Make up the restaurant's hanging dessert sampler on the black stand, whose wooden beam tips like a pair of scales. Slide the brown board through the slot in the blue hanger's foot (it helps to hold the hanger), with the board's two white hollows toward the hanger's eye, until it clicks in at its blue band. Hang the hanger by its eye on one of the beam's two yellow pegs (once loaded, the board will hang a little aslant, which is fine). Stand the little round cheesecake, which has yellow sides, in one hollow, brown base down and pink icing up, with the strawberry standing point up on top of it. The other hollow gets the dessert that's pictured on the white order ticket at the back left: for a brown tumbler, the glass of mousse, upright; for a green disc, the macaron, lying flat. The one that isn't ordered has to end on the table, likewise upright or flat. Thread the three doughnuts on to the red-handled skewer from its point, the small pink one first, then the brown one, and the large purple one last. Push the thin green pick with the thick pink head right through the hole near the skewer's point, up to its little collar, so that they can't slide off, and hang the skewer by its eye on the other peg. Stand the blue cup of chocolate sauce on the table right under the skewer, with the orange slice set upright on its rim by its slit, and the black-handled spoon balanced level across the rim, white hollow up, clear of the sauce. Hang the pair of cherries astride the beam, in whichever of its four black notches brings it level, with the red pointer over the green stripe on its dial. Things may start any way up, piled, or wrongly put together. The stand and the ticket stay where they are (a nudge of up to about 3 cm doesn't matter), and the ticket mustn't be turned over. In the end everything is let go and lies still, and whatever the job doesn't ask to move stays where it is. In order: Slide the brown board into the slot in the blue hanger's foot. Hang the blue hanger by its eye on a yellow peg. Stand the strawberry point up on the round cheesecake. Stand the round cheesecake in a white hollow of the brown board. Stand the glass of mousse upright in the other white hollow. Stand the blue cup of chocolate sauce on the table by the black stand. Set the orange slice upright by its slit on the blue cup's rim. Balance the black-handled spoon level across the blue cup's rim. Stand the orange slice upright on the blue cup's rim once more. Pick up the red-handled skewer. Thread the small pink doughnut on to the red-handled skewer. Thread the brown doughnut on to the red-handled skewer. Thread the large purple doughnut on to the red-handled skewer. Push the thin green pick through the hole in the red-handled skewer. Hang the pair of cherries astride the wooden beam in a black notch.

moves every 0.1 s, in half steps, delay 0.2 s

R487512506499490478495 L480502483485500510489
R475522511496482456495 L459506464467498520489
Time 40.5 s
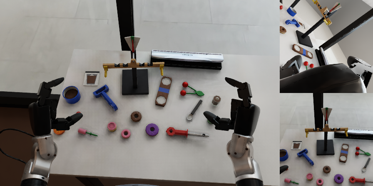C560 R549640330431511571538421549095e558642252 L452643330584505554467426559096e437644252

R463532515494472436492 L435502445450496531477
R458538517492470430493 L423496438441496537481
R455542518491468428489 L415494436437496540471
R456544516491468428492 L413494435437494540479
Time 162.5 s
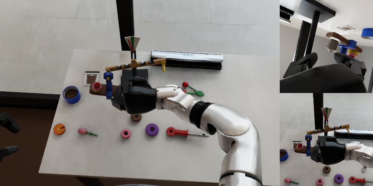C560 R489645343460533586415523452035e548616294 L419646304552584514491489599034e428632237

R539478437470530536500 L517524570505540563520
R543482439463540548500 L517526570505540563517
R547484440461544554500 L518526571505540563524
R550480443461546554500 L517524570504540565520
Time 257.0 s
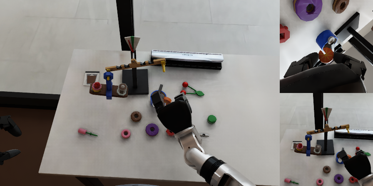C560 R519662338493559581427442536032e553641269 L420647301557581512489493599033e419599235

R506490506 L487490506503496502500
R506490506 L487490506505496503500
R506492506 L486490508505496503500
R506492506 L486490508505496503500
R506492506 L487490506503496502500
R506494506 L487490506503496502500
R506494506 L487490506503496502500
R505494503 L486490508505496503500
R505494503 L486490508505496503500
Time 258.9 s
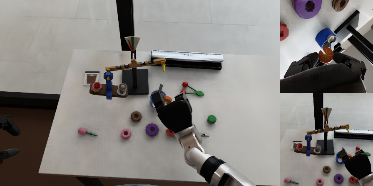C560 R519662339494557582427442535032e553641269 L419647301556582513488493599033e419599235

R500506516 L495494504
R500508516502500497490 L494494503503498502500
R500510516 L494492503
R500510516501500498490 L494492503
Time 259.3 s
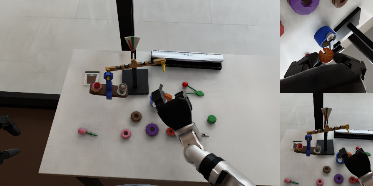C560 R519662341496556583426442535032e552641270 L419647301556582513488493599033e419599235

R501508510 L495494504
R501504503 L494494503
L494494503
L494494503
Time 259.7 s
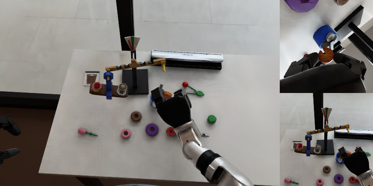C560 R519663343496555584425443534032e550641272 L419647301556582513488492599033e419599235

L494494503
L491494504
L491494504
L492496502
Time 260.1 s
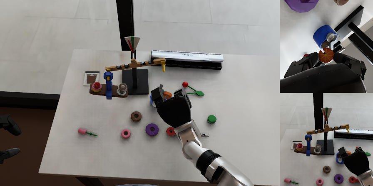C560 R519663343496555584425443534032e550641272 L419647301556582513488492599033e419599235

L492496502
L494496503
L494496503
L494496503
L494496503
L494496503
L494496503
L495498501
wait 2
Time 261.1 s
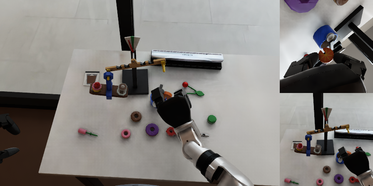C560 R519663343496555583426443534031e550641272 L419646301556582514488491599033e419599235

hold
R500506500
R500514500
R502514501
R502514501
R501512503
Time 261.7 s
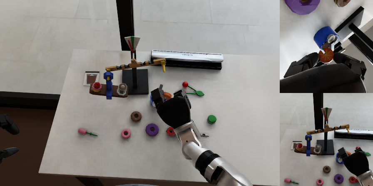C560 R519663343496555583426443534031e550641272 L419646301555582514488491599033e419599235

R499510502
R501510503
R501512503
R501508503
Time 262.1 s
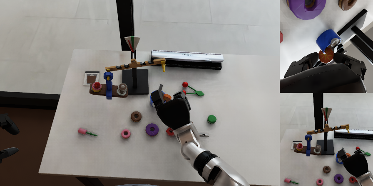C560 R519666343496555583426443535031e548641273 L418646301555582514488491599033e419599235

R502504501
hold
hold
R502500501500500500520
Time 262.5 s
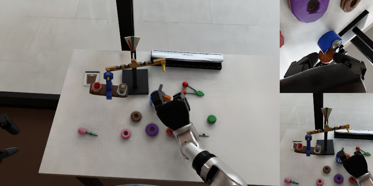C560 R519667343496555583426443534031e547642273 L418646301555582514488491599033e419599235

R502500501500500500520
R502500501500500500516
R502500501500502500511
R502500501500502500508
R502500501500500500507
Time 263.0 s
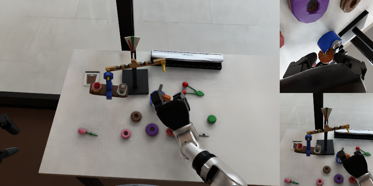C560 R519667343496555583426443534038e547642273 L418646301555582514488491599033e419599235

R502500501500500500506
R502500501500500500505
R502500501501500498505
R502500501501500498505
R502500501501500498505
R500498500500500500505
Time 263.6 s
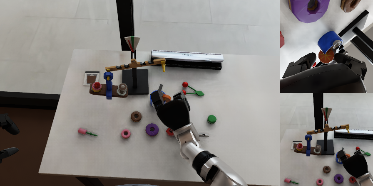C560 R519668343496555583426443534041e547642273 L418646301555582514488491599033e419599235

R500498500500500500505
R501484482
R504472465
R503460451
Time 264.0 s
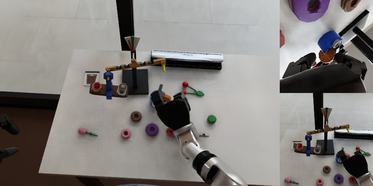C560 R520667343496556583426443535041e548642272 L418646301555582514488491599033e419599235

R494454448
R498464448490512508500
R506472450478524517500
R514488457462538529500
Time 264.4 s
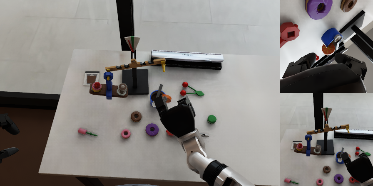C560 R521662335497557582426444537041e555641266 L418646301555582514488491599033e419599235

R521498464453544533500
R523504469446550536496
R524508470445552538500
R525510469444552537500
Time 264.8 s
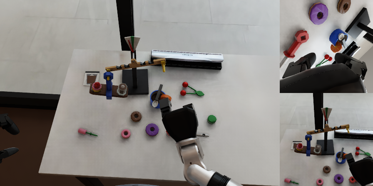C560 R523661329503572569442445560041e557642261 L418646301555582514488491599033e419599235

R528512468445552535500
R528510468445552535495
R526508467446554536495
R525508469448550532494
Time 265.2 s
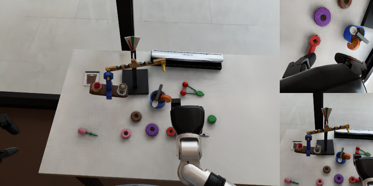C560 R528664323501594534480467592041e554643261 L418646301555582514488491599033e419599235

R523508472452548530495
R517506482470530519500
R510504492488516509500
R505502496
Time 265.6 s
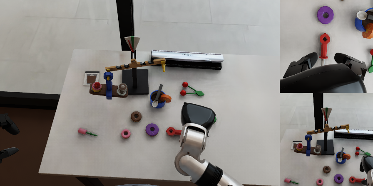C560 R532666318488599506511496599036e552643265 L418646301555582514488491599033e419599235

R504500498
hold
hold
hold
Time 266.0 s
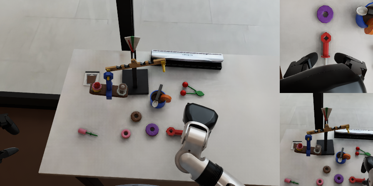C560 R532666317485599503515499599035e552643266 L418646301555582514488491599033e419599235

hold
R500512500
R497524501
R496532500
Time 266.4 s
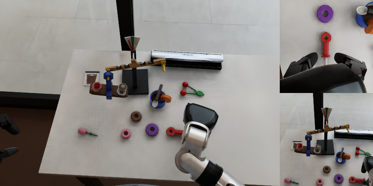C560 R532666317486599503515499599035e552643265 L418646301555582514488491599033e419599235

R496532500
R496526500
R496518500
R497514501
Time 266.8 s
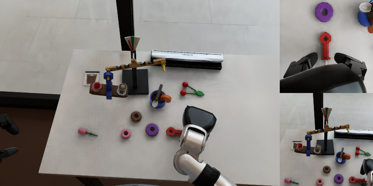C560 R532670317486599504516498599035e550644264 L418646301555582514488491599033e419599235

R496516500
R494520499
R494520499
R497514498
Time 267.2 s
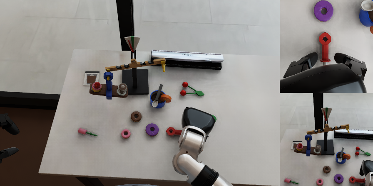C560 R532673317486599504516498599035e549645263 L418646301555582514488491599033e419599235

R497508498
R497504498
R497504498
R497504498
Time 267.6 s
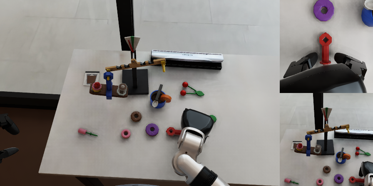C560 R532675317486599504516498599035e548646262 L418646301555582514488491599033e419599235

R497504498
R497504498
R497502498
R495502497
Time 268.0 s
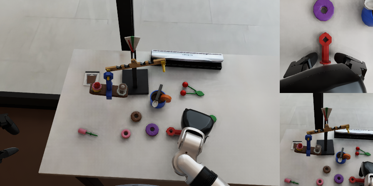C560 R532675317486599504516498599035e548646262 L418646301555582514488491599033e419599235

R495502497
R496502500
R496502500
R496502500
R496502500
R496502500
R496502500
R496502500
R497502498
hold
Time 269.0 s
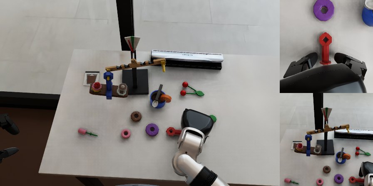C560 R532675317486599504516499599035e548646262 L418646301555582514488491599033e419599235

R497500498
R497500498
R497500498
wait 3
R498502499500500500467
R500502500500500500467
R500502500500500500478
R500502500500500500490
R500502500498500499490
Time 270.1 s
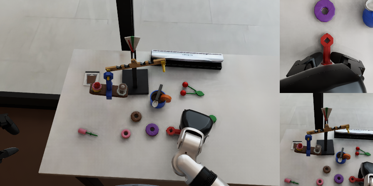C560 R531675317486599503516499599014e548646262 L418646301555582514488491599033e419599235

R500502500498500499490
R498478499 L528500507502486485500
R497452501501498498490 L556502512504470470500
R484434507511478490490 L588506517503454451500
R470430512518460481490 L599510517501446443500
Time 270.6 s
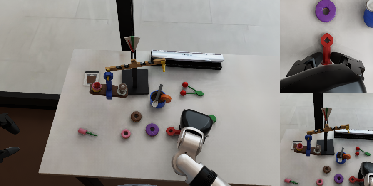C560 R531673317486599502515500599014e549645263 L420646302558580518483490598033e419600236

R455438513521442473490 L609514515495446434500
R450444515524436468490 L615520510489452428500
R448450513525432466490 L618526504478466422500
R447450515525430466490 L617530502473478419500
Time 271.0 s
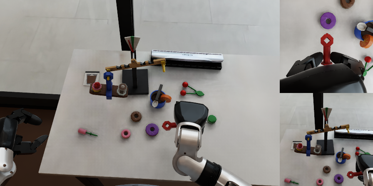C560 R527662319497600509491490599014e553641268 L437645308572554543452495587033e418605239

R446448517525430466490 L617532502470494417500
R444450516522430467490 L621532504470506417500
R445452514522430467490 L617528506468522423500
R446452512522430467490 L616524508470534429500
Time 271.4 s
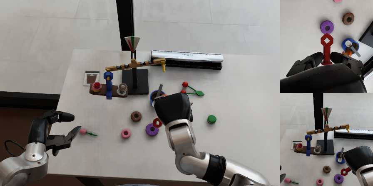C560 R518653322511596526449483584014e557636274 L458646312585518549447528580033e419618248

R446452512522430467490 L611520509471548434500
R447452515521432468490 L608518510474554438500
R451456513520436470490 L593516508478552447500
R455458513519440472490 L583516505481548457500
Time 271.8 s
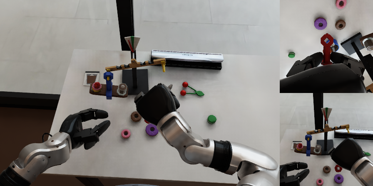C560 R510645324516589543419487558014e559629280 L475648316593488535477553581033e424629256

R473476510510464483490 L549514499489530475500
R489488507504484493490 L525508494494516490500
R499494506 L507502492498508499500
R500492507 L509496493500506500500
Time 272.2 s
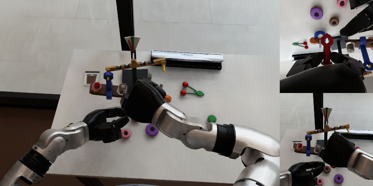C560 R502639326513581558403498524014e560620286 L489650318592463514514564576033e431635267

R500490507 L509496493502506501500
R502490508 L509494496503506499500
R502490508 L509494496503506499500
R502490508 L509494496
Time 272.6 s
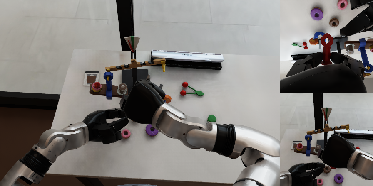C560 R501639325512581558402499522014e560620286 L489651318592463513515565575033e431635267

R500490507 L510492494
R500490507 L510492494
R502490508 L510492494
R500490507 L510492494
R502490508 L510492494
R500490507 L508492495
R500490507 L504494498
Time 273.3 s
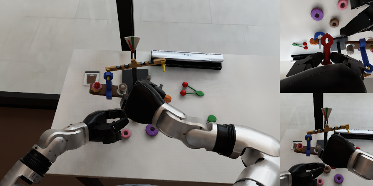C560 R501639325512581557403499522014e560620286 L489651318592463513515565575033e431635267

R500490507
R500490507
R500490507
R500492507
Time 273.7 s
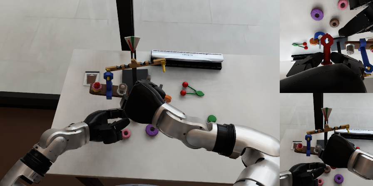C560 R501639325512581557403499522014e560620286 L490651318592463511517564575033e431635267

R500494504
R499496502
hold
hold
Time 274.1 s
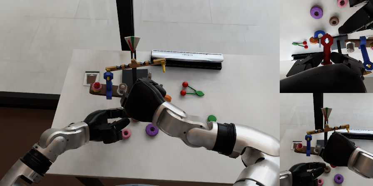C560 R502638326512581558403498523014e560620286 L490650318592463511517564575033e431635267

L513496501
L526492504
L522494502
L521494501
L521494501
L525492501
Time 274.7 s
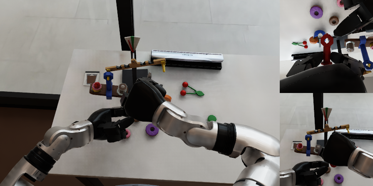C560 R502638326512581558403498523014e560620286 L493649318593463510517563576033e433636269

L516496500
L514496499
L516496500
L519494499499502497500
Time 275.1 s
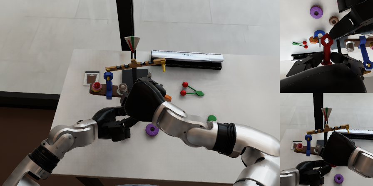C560 R502638326512581558403498523014e560620286 L496648318593464510516563576033e434636270

L519494499
L514496499
L509498501
L504498500
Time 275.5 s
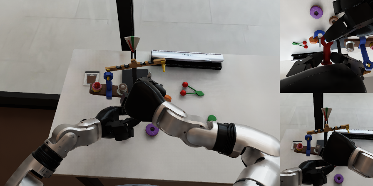C560 R502638326512581558403498523014e560620286 L498648318593463509517563576033e435637271

L504498500
hold
hold
L503500499498500499469
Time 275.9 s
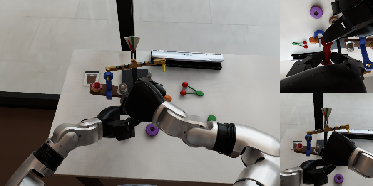C560 R502638326512581558403498523014e560620286 L499647319593463509517563576033e436637272

L503500499498500499469
L503500499498500499479
L500500500500500500494
L500500500500500500494
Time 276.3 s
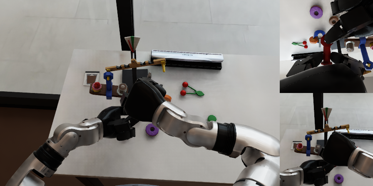C560 R502638326512581558403498523014e560620286 L500647318592463509518563576010e436637272

L502500501500500500494
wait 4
R500500500500500500527
R500500500500500500527
R500500500500500500522
R502502501498500499514
R502502501498500499510
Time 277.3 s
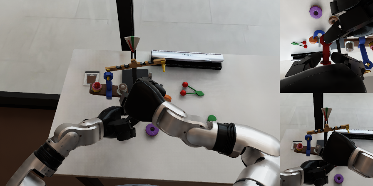C560 R501638326511581558403497523023e560620286 L500647318593463509518563575010e436637272

R502502501498500499508
R502502501498502499507
R502502501500502500506
R503502502500502500505
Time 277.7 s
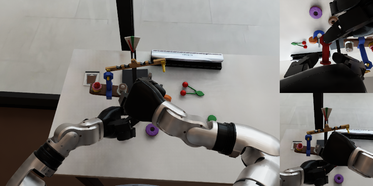C560 R501638326511581558403497523029e560620286 L500647318593463509518563575010e436637272

R503502502501502498505
R503502502501502498505
R503502502501502498505
R503504502498502499505
R503504502498502499505
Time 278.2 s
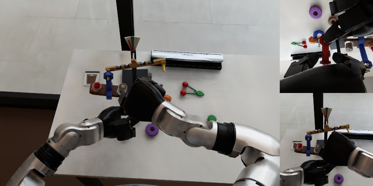C560 R501638326511581558403497523030e560620286 L500647318593463509518563575010e436637272

R502504501498500499505
R502502501498500499505
R502502501498500499505
R499484486500500500505
R496464472500500500505
R505452459488506505505
R519454456474514508505
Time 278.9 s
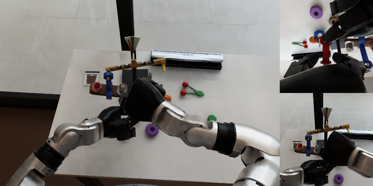C560 R501637325512581558403498523030e560619286 L500647318593463509518563575010e436637272

R542472455452524514505 L499498497503502499494
R556484456438530519505 L500496493505504499494
R560494461430534524505 L499496490507506500494
R555498462426532526505 L498496487507508500494
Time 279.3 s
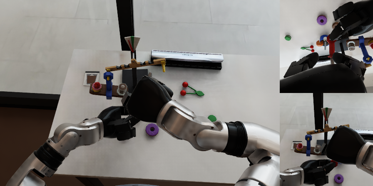C560 R505629318512590542405497533030e562616285 L500647318592462508519563576010e436637272

R543506470427528529505 L498498487507508500494
R538510476426526531505 L499498486507508500494
R527518486426524535505 L499498486507508500494
R522520490429522537505 L499498486508508498494
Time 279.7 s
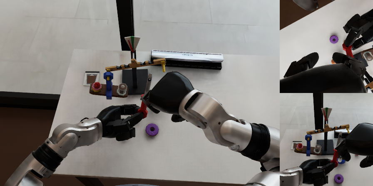C560 R513629313503600506412500548030e567615281 L500646317592461504522560577010e435637271

R517522494428520539505 L501498487508508498494
R514522492430518540505 L501498487507508500494
R513524494430518540505 L499498486507508500494
R514524492430518540505 L498498487507508500494
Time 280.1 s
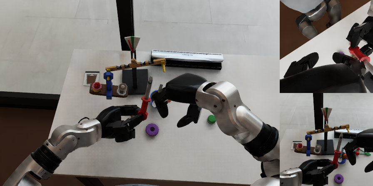C560 R518633310477589460420506560031e569619277 L500645315591459498527555579010e434636271

R511522497430518540500 L498498487507508500494
R507520500431516543500 L499498486507508500494
R498518508431516546500 L500500488504506500494
R492516514432516548500 L500502493
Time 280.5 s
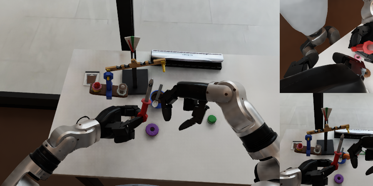C560 R519638309453558433425514565031e567624276 L499644314591459492531551580010e434636270

R483512525436516550500 L499504497
R476508532437516551500 L499504497
R468504542438516554500
R465504547440514555500
